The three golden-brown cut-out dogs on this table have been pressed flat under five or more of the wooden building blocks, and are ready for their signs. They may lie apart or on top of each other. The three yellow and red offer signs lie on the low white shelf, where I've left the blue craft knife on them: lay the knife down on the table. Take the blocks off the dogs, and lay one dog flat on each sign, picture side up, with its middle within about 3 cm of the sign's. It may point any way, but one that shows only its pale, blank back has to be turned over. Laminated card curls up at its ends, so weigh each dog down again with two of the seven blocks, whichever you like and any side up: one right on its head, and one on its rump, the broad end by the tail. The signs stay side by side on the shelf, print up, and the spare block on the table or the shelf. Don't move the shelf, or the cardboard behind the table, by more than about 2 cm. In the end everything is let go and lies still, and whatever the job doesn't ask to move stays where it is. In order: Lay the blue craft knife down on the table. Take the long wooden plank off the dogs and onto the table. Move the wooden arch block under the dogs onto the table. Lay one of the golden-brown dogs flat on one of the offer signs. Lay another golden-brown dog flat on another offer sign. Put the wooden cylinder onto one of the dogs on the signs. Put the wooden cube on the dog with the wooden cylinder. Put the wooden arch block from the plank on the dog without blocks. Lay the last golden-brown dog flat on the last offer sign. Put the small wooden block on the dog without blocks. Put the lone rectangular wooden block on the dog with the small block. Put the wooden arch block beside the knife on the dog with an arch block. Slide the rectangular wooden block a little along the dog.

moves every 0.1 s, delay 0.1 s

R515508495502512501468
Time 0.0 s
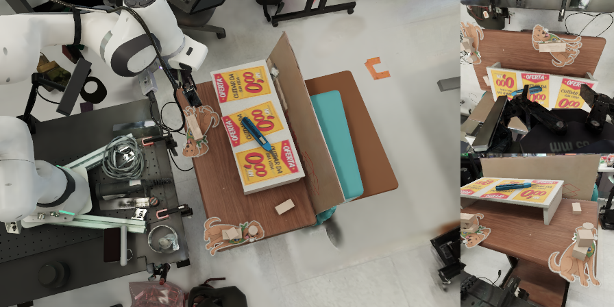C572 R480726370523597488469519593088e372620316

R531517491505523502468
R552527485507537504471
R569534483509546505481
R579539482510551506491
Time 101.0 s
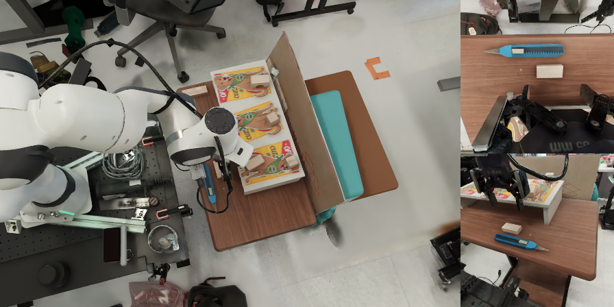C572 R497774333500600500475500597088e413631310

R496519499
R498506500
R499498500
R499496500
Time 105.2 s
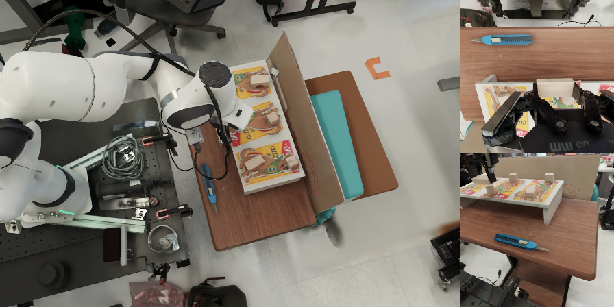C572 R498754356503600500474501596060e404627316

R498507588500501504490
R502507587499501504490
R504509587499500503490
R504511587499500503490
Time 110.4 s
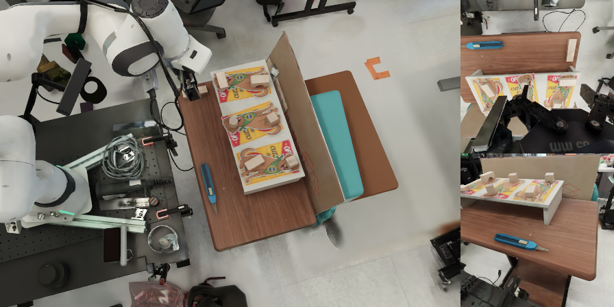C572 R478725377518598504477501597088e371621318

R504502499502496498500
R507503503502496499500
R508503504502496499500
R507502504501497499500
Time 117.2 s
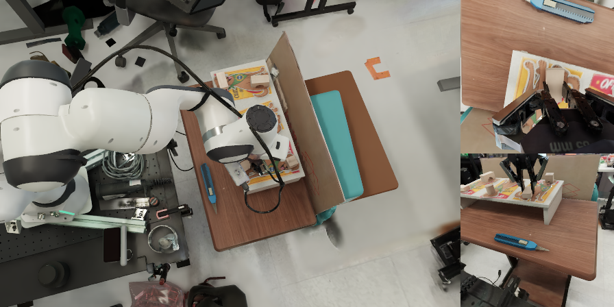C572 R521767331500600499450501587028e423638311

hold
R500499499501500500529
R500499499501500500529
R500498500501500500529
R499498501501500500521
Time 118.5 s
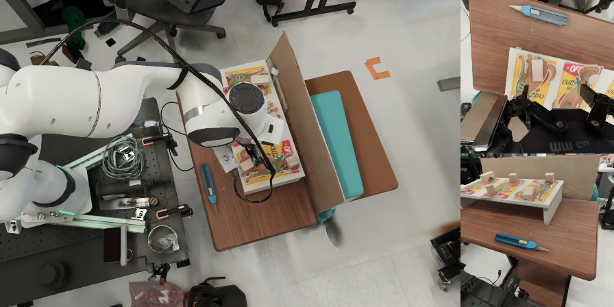C572 R514741338506600505452499588088e403627312

R410454518504498489500
R421460514503498489500
R446473507502498492500
R468484502501498495500
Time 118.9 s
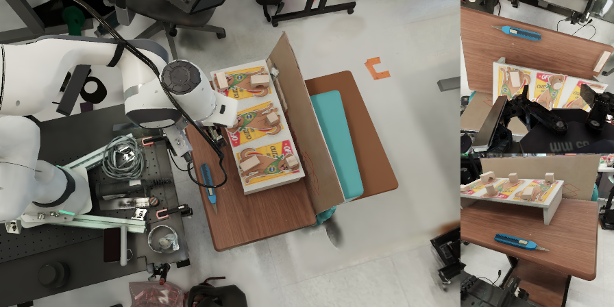C572 R490728345515598509452499588089e374620316

R485493500501498497500
R494498501501497498500
R498500503501497499500
R499499503501497499500
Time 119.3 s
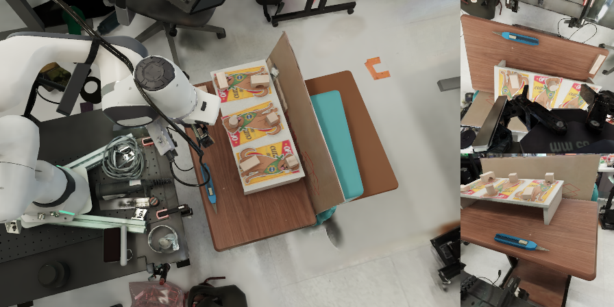C572 R485726345518598509452501588089e364621316

R499498503
R499498503
R499498502
R499498501
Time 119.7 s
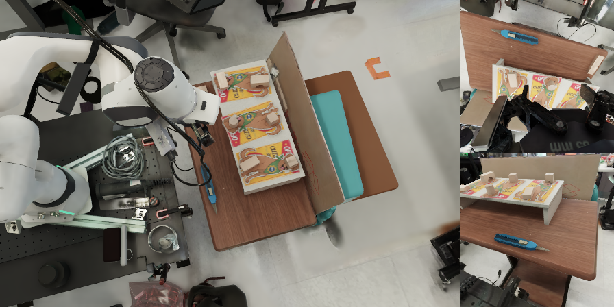C572 R485726345518598510451500587089e363621316

hold
hold
hold
hold
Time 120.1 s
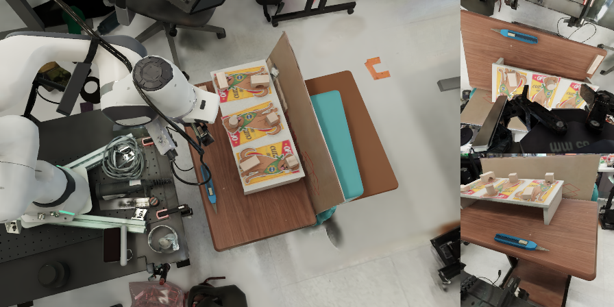C572 R485725346519598510450501587089e363621316

hold
hold
hold
hold
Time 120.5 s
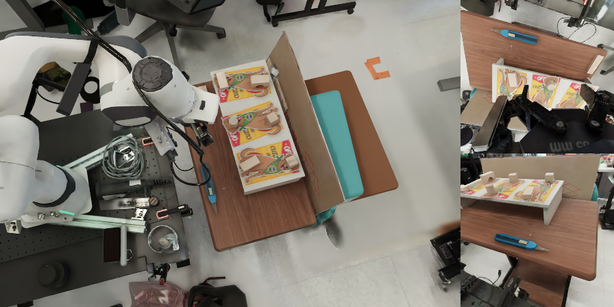C572 R485725346519598510450500587089e363621316

hold
hold
hold
hold
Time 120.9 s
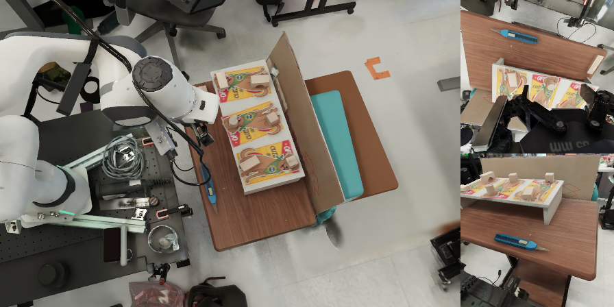C572 R485725346519598510450500587089e363621316

hold
hold
hold
hold
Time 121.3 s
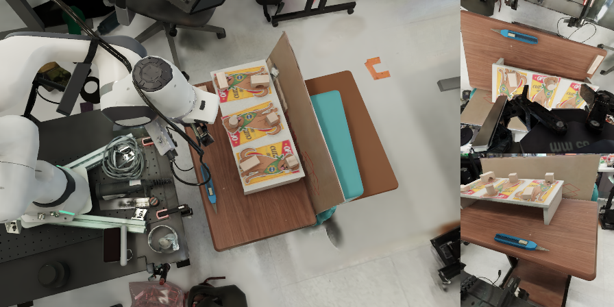C572 R485725346519598510450500587089e363621316

done
